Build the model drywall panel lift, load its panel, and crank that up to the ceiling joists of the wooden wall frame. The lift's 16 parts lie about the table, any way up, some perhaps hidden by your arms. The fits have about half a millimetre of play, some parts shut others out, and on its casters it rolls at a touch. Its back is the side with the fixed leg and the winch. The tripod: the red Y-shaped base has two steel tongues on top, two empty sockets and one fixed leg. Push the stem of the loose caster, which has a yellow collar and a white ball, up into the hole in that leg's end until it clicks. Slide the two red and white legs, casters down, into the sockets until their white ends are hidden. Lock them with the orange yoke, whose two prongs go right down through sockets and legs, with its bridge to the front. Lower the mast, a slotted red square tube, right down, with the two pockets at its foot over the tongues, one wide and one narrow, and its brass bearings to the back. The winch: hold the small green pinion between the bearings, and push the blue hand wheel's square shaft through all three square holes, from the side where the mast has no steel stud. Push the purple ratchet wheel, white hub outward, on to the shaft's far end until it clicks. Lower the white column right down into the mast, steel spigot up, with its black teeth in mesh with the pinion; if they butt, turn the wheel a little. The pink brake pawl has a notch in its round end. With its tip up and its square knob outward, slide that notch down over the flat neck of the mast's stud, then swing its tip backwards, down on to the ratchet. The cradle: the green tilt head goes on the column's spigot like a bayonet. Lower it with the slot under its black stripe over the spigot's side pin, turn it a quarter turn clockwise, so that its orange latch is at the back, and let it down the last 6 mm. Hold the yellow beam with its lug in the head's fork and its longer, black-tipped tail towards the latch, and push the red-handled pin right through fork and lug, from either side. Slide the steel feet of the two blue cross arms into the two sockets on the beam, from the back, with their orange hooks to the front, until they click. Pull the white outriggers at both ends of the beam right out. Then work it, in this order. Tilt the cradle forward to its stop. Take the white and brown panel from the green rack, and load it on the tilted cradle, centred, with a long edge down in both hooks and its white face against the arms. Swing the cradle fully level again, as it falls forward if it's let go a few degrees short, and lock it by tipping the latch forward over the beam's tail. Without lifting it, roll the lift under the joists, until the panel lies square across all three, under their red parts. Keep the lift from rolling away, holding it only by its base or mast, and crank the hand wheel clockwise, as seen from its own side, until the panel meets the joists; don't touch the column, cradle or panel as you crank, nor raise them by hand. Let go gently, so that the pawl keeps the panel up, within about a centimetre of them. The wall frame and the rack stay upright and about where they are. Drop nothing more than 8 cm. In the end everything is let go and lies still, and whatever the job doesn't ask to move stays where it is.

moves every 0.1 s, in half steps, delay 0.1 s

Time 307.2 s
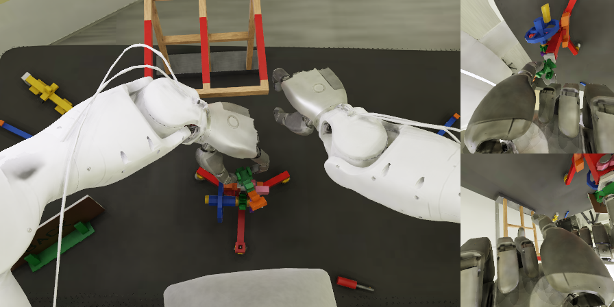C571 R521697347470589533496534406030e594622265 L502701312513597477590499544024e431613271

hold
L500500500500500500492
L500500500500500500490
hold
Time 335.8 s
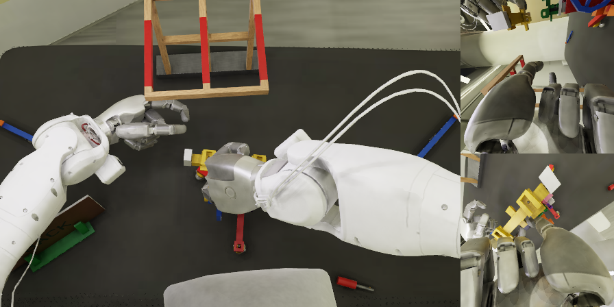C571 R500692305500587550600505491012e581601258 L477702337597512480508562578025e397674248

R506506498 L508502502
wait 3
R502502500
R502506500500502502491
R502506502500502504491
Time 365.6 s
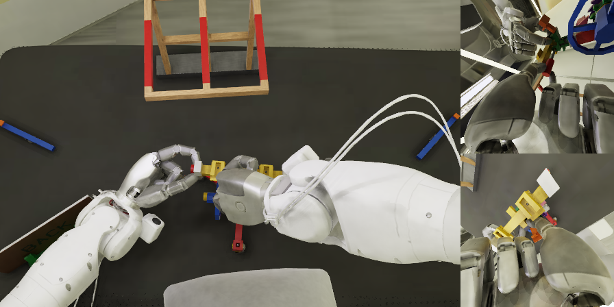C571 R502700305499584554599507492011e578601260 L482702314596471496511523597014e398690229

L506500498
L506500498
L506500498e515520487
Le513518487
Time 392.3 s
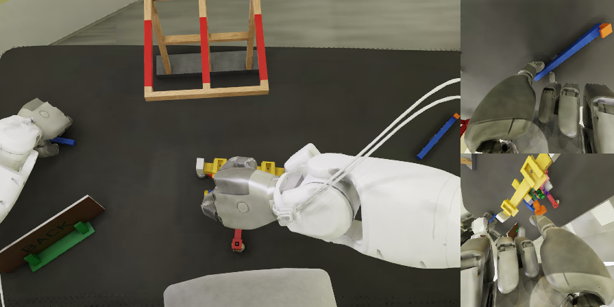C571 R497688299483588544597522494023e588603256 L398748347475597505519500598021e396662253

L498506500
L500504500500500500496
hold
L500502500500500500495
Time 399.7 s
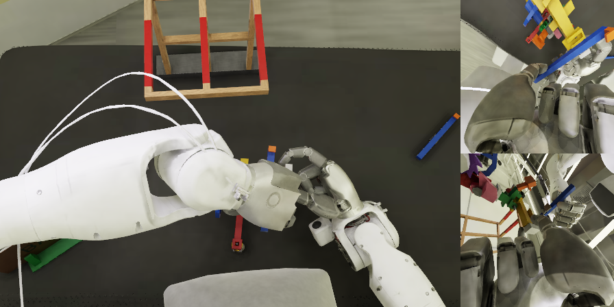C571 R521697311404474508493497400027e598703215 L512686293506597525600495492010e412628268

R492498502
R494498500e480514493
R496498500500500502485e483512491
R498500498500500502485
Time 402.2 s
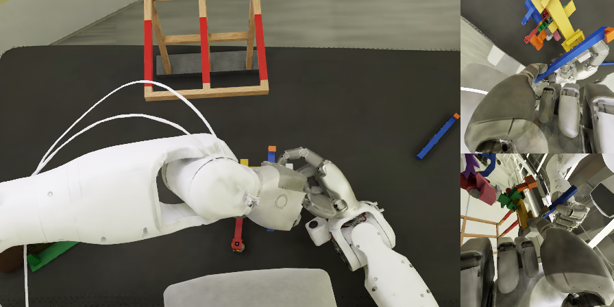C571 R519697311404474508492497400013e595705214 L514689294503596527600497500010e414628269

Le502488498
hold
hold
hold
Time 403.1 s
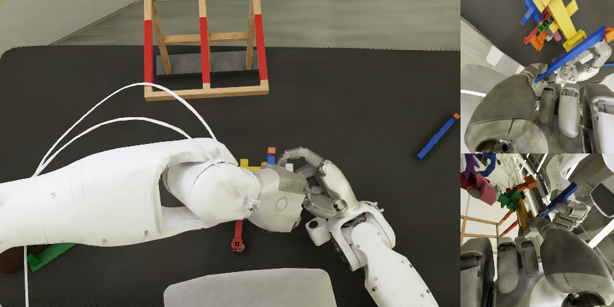C571 R519697311404474508492497400013e595705214 L514690294503596528600497501010e414627269

L500508500500500498494e502482496
L500506500502500496494
L498506500
L498504502
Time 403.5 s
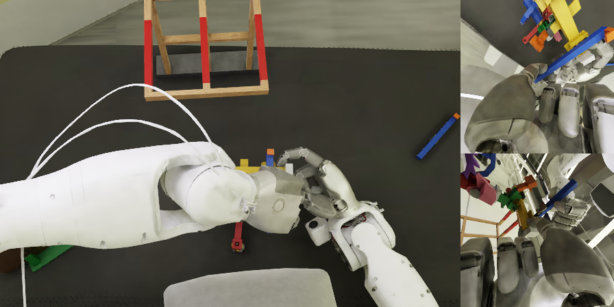C571 R519697311404474508492497400013e595705214 L514692294505596529600495502010e414625268

hold
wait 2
L500500504
L502500506500498500494
L502500506
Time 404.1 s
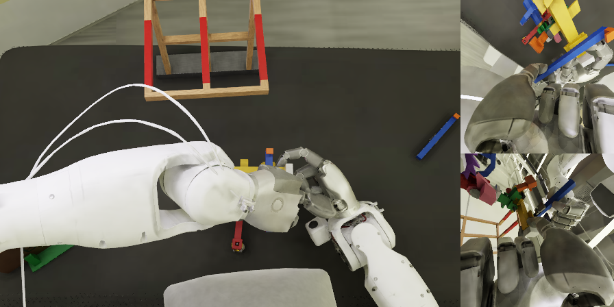C571 R519697311404474508492497400013e595705214 L514692294505596529600494502010e414626268

L500500508
L500500508
L502500506e506484498
L502500506e508482498
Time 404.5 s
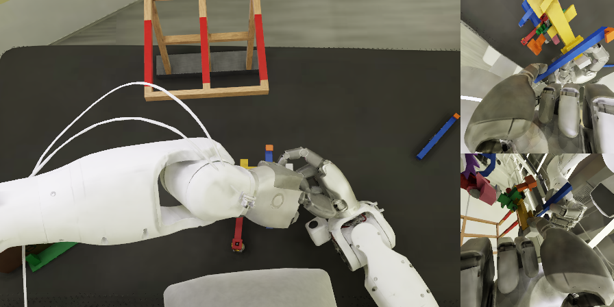C571 R519697311404474508492497400013e595705214 L514692296505596529600494503010e414626269

L500500508
L500500506
L500500506
L500500500
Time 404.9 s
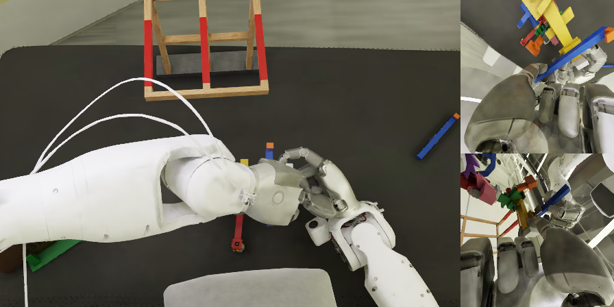C571 R519697311404474508492497400013e595705214 L514692297505596529600494502010e415624269

L500500500
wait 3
L500500498
L500500494
L500500492
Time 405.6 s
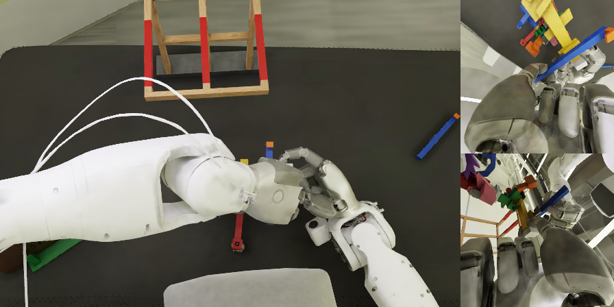C571 R519697311404474508492497400013e595705214 L514692297505596529600494503010e415624269

L498500494
L498500494
L500500494e504484496
L500500494e504482496
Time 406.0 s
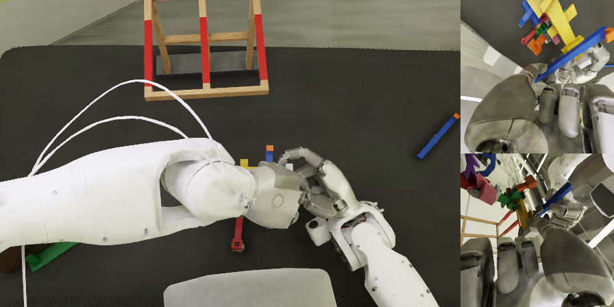C571 R519697311404474508492497400013e595705214 L514692296505596529600494503010e415623268

L500500494
hold
hold
hold
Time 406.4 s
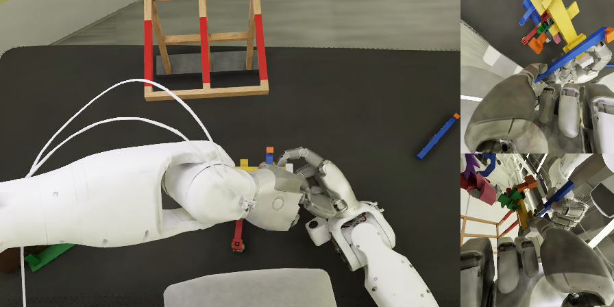C571 R519697311404474508492497400013e595705214 L514692295504596529600495503010e416621268

hold
L500500502
L502500506
L502500508500498498494
L500500506
L500498508
L500500506e508488498
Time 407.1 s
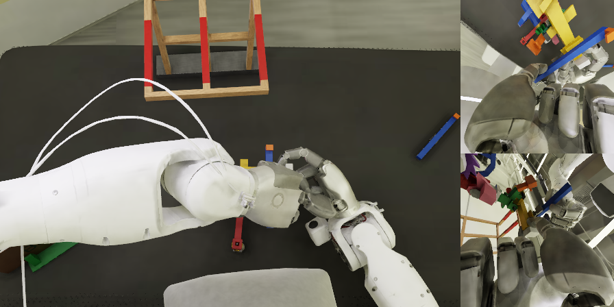C571 R519697311404474508492497400013e595705214 L514692296505596529600494503010e416622268

L502500506e508486498
L502500508
L500500506
hold
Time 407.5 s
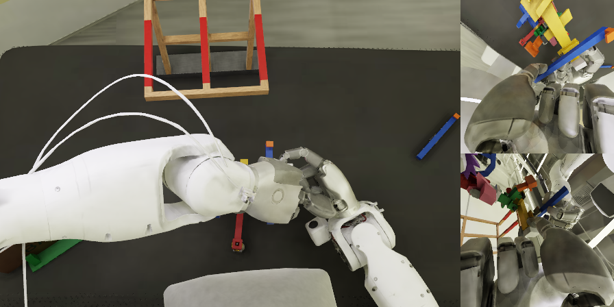C571 R519697311404474508492497400013e595705214 L514692298505596529600494504010e417620268

hold
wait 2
L500500504
L500500506
L500500508
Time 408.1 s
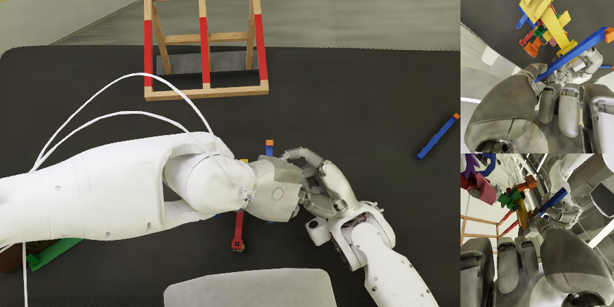C571 R519697311404474508492497400013e595705214 L514692298505596529600494504010e417620268

L500500508
L500500506
L500500506e510486499
L502500508e510484499
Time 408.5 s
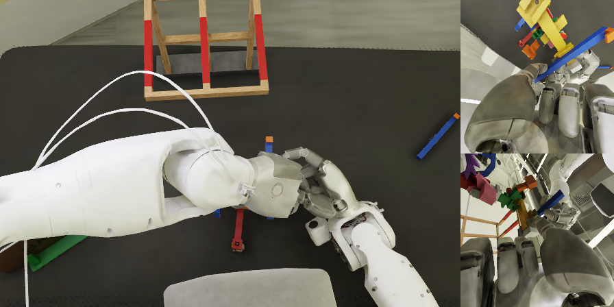C571 R519697311404474508492497400013e595705214 L514692300505596529600494503010e417620268

L502500508
L500500506
L500500506
L500500508
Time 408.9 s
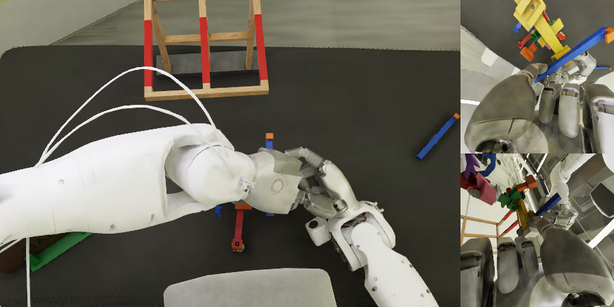C571 R519697311404474508492497400013e595705214 L514692301505596529600494503010e419618268

L500500506
L500500506e510486499
L500500506e510484499
L500500506
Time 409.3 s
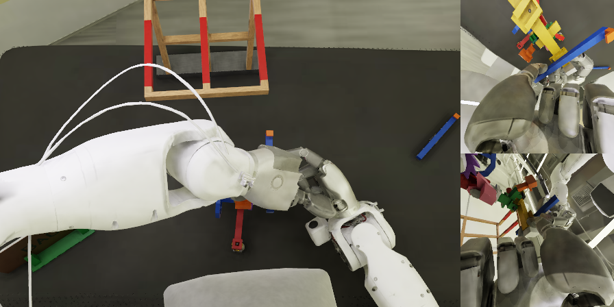C571 R519697311404474508492497400013e595705214 L514692302505596529600493503010e420617268

L500500506
L500500506
L500500508
L501500510
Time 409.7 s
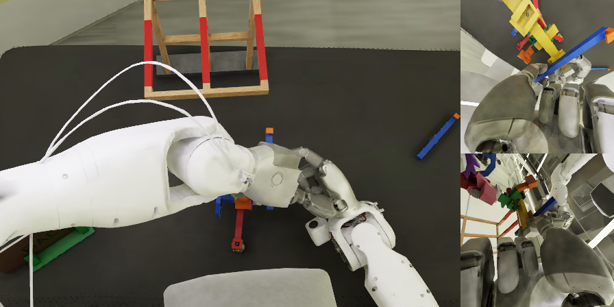C571 R519697311404474508492497400013e595705214 L514692304505596529600494503010e421616268

L500500506e508490498
L500500500
hold
hold
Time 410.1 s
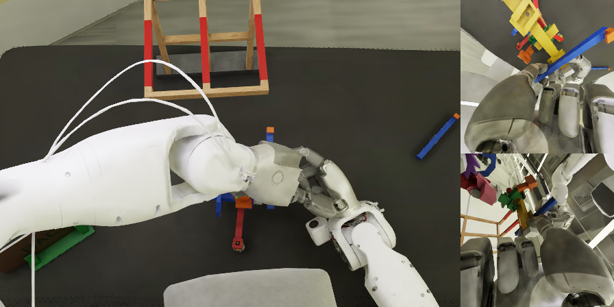C571 R520697311404474509492497400013e595705214 L514692304505596528600494503010e422615268

hold
L500500502500500500518
L500500502500500500518
L500500502500500500510
hold
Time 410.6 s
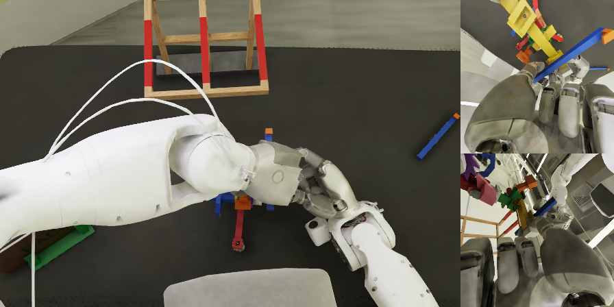C571 R519697310404474508493497400013e595705214 L514692304505596529600494503021e422615268

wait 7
R500500500500500500518
R500500500500500500518
R500500500500500500512
hold
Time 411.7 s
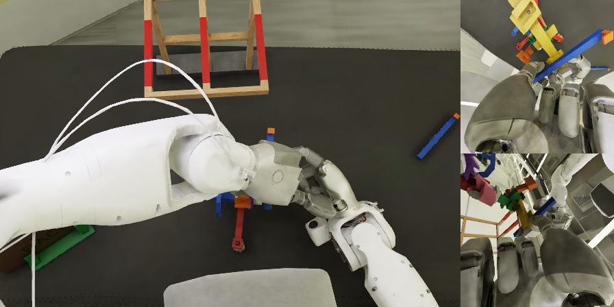C571 R519697311404474508493497400023e595705214 L514692304505596528600494503021e422615269

hold
hold
hold
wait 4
R528506500500500496500 L498478494
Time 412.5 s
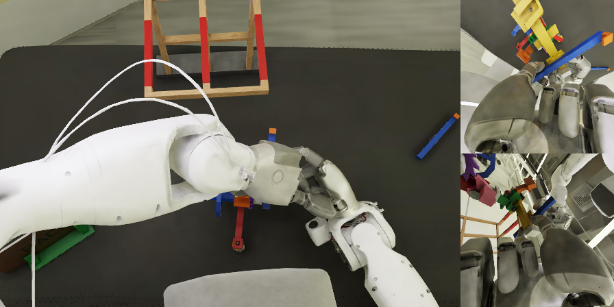C571 R519697311404474508493497400025e596705214 L514692304505596528600494503021e421615268

R558514500500500494500 L497456488
R576516507499500482500 L499458490
R585512511500500470500 L498470494500498498500
R589510519501500456500 L498484500
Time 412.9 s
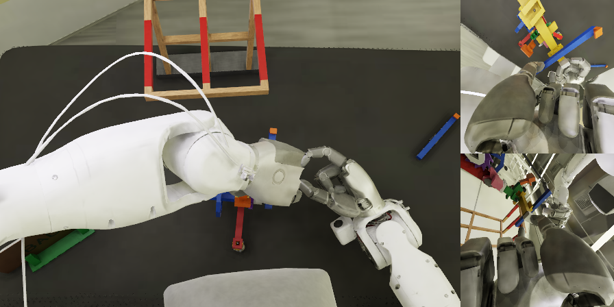C571 R532699311402484508492498400025e603699213 L514685302505596529600493503021e420612266

R589512525499500448500e556442503 L500492504502496498500e506484492
R580514529501498446500e545446513 L502496506e508482494
R570516532501496446500 L500496506
R558520536503494446500 L500496506500496500500
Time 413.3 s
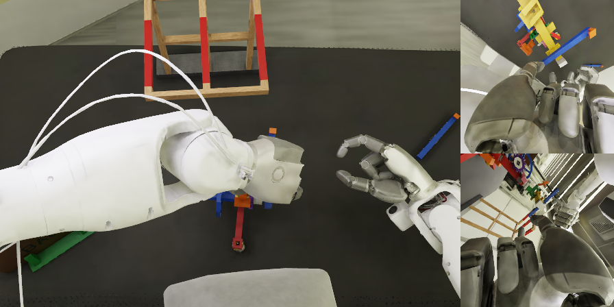C571 R548702316402517507493501400025e614689214 L514683303506595530600492505021e420610265

R550524535505492446500 L502496506
R544530537507492448500 L502498506502498498500
R542536537509492448500 L500498504502498498500
R544544535509490448500 L500498504500496498500
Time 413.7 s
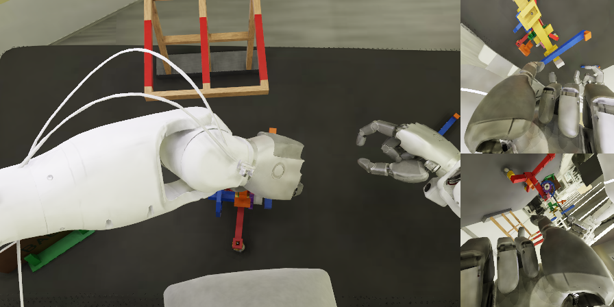C571 R560708324417555504500506400025e617681222 L514682304506595530599492507021e420610265

R546550535509490448500 L500496506
R552554531511490449500 L500496506502496498500e506488494
R558558528511490451500 L502498506e506486494
R567560522509488450500e502474528 L502496506
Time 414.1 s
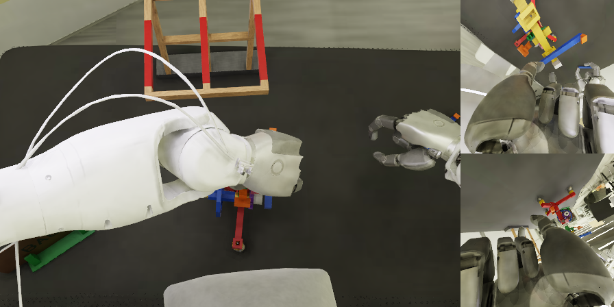C571 R572721332449586504512512401025e617678231 L514682306506595532599490509021e420609264

R575560519509486448500e504470528 L500496506500496498500
R581548517509484450500 L500496506
R577542513507480452500 L500496506502496498500
R572534510507476454500 L502496506
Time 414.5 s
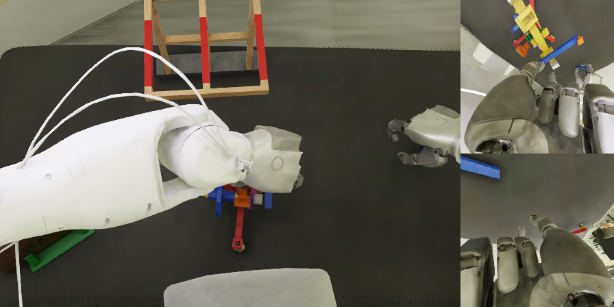C571 R587732335480598506526511404025e617674236 L514681307507594532599489511021e421608264

R568524510507472456500e503466524 L502498506
R564516508509470456500e505458524 L500498506500496498500
R562508510511470457500 L500496506
R534504504503482476500
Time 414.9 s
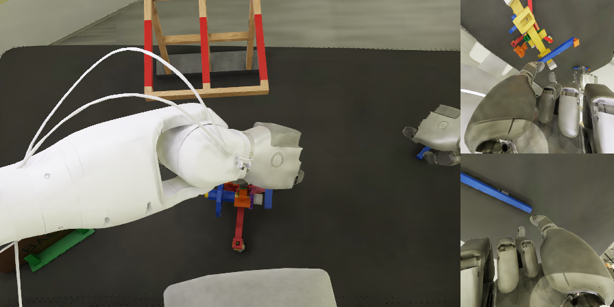C571 R603739337517598513551502414025e617667241 L514680309507594533598488513021e421608264

R508498502
hold
hold
hold
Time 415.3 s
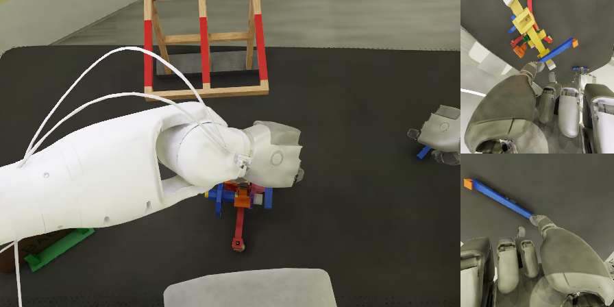C571 R606739337522596514555500416025e617665242 L514680309507594533598488514021e420608264

hold
R500508500
R502516502
R502520502
R502518502e497488510
R502514500e499482512
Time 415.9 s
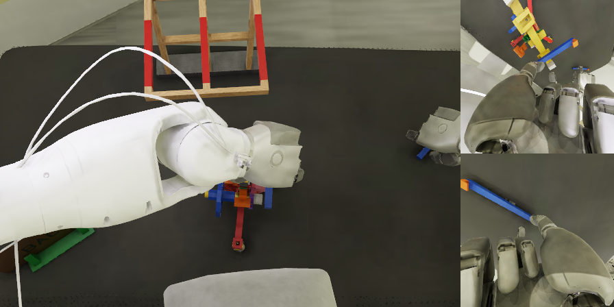C571 R606742338522597514555500416025e616666243 L514680309507594533598488514021e420608264

R504504504
R502508502
R500510500
R502510500e497486510
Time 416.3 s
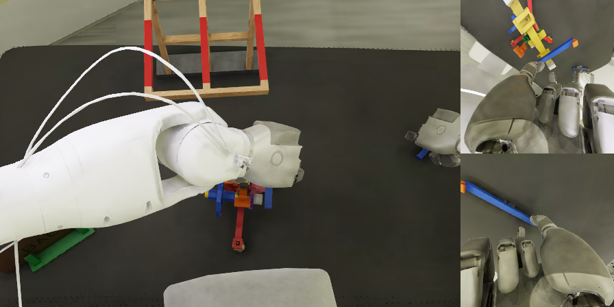C571 R607744338522596514555500416025e615664246 L514680309507594533598488514021e420608264

R502510502e497482514
R502504504
R500506502
R502506502502502500500
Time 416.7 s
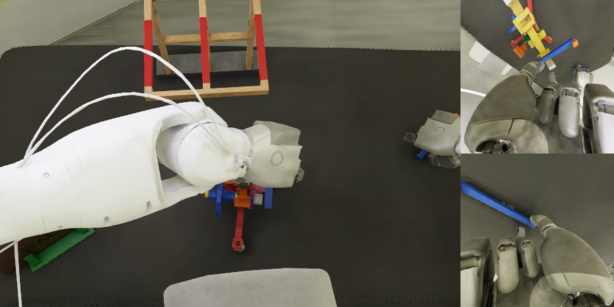C571 R607746338522596514555500417025e614662247 L514680309507594533598488514021e420608264

R500506500
R502506500e495480514
R502506500e493476518
R502500506
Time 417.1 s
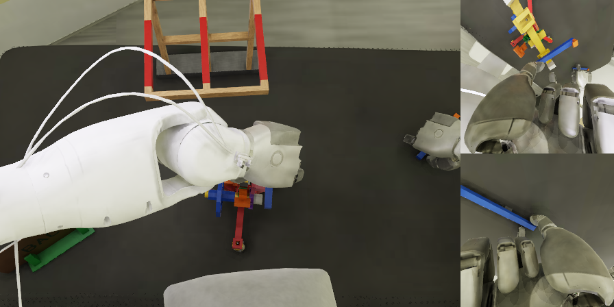C571 R607748338522597514554500416025e614661248 L514680309507594533598488514021e420608264

R502506502
R502508502
R500506500
R498504500500500500492e495486512
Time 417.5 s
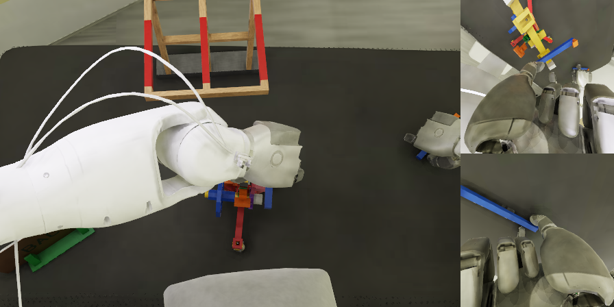C571 R608749339522596515554500416025e613661250 L514680309507594533598488514021e420608264

R500502500500500500492e493484514
R502498504500500500493
R502502500
R498504500
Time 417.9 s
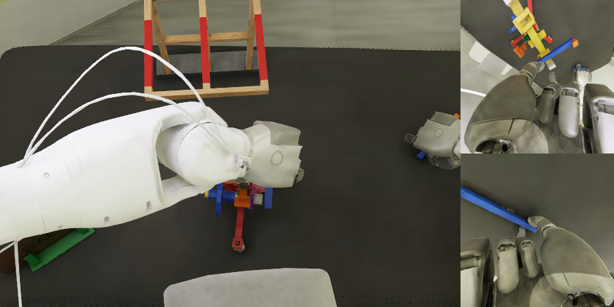C571 R608749339522596515554500416016e612659252 L514680309507594533598488514021e420608264

R500504500
R500504500500500500486
R500502500500500500486
R500500500500500500493
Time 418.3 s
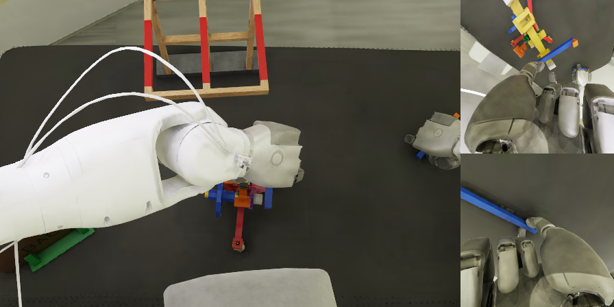C571 R608750339522596514554500416010e612659252 L514680309507594533598488514021e420608264

R500500498500500500494
R500500498500500500494
hold
hold
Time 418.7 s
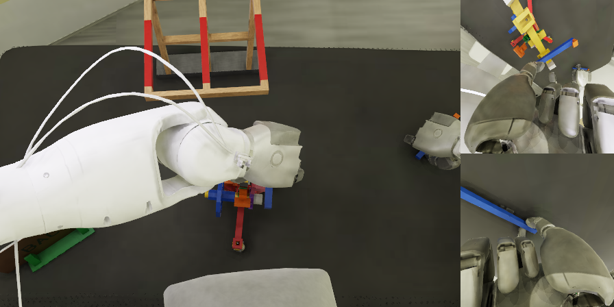C571 R608750338522596515554500416009e612658251 L514680309507594533598488514021e420608264

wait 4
R492474498 L500500500498498498500
R486448495 L500500500496496496500
R472438492504500502494 L500498502489492489500
R455438485506500504494 L500496504481488485500
R439438480506500502494 L498494504475484480500
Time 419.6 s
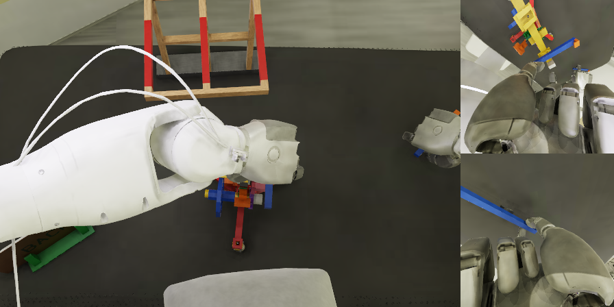C571 R602740336521597516555502416009e617653247 L514680309511596527597483519021e419610264

R429436478506498502494e520458471 L496492504471480476500
R425436477506494502494e513460479 L492492504471478476500
R423436479506492500494 L490490501473478476500
R423436479504488500494 L484490497473478476500
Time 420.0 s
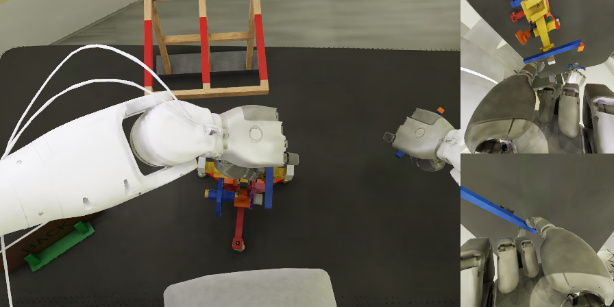C571 R586726331519596520557506418009e621645241 L513678309525596510589473538021e413616263

R423436479502486498494 L480490495473478476500
R423438479502482496494 L472488494475478478500
R421436479502478498494 L466488494475478478500
R421436477500478498494 L460490494473478476500
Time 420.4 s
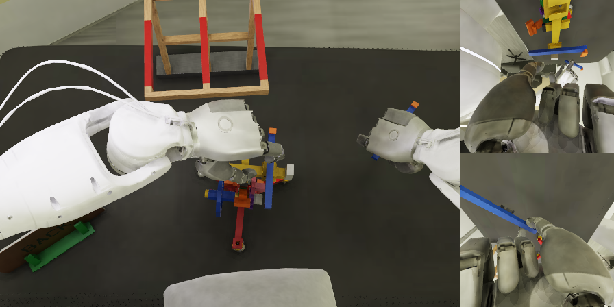C571 R571714327518595524565506424009e621642239 L509676308539592498578469555021e406621260

R421436475500478496494 L454492493473478476500
R421438473500476498494e485462517 L448496493473480476505
R422440471500476500494e483458517 L444498495474480474505
R422440469502478500494 L442502498474482472500
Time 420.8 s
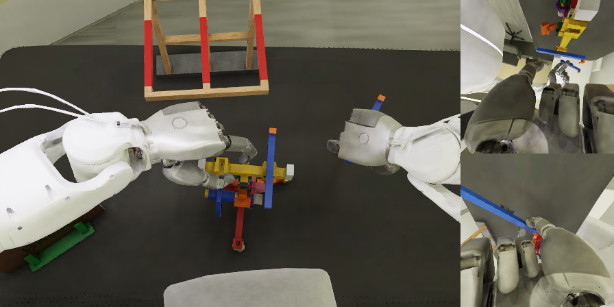C571 R552699321515595527579505439009e619635242 L498674306558580486560470574024e394628251

R420444465502480500494 L442506500472482472500
R418448461500482502494 L444512505470482472500
R418454459500482504494 L445516507470484472500
R416464457500484506494 L449524511472484470500
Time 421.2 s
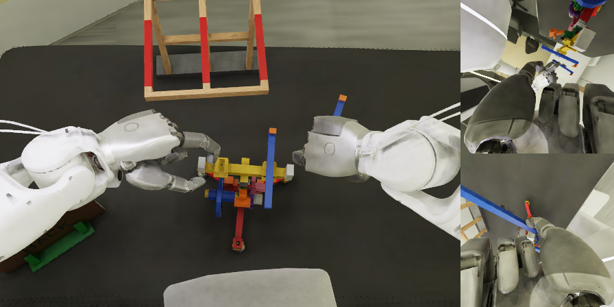C571 R534687313510595529587507451009e615629246 L486676306575562479543477587025e388635243

R412470457500486506494 L455530513472482468500
R411480454498486504494e462470534 L467536514472482468500
R409490454496486504494e456470537 L475540517472482466500
R406502456496486504494 L487546517474480466500e503548510
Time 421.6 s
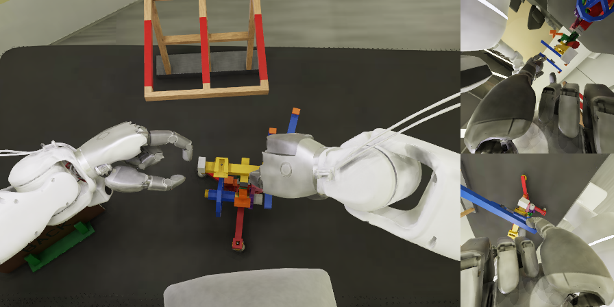C571 R518682304503596529591509459009e610625252 L478682309589540479529486595025e386640240

R406512456496486504494 L497550518476480466500e500582498
R408520456496486502494 L503554518478480467500
R408526456494486502494 L509560519478480467500
R447516475496492502494 L506536508487490481500
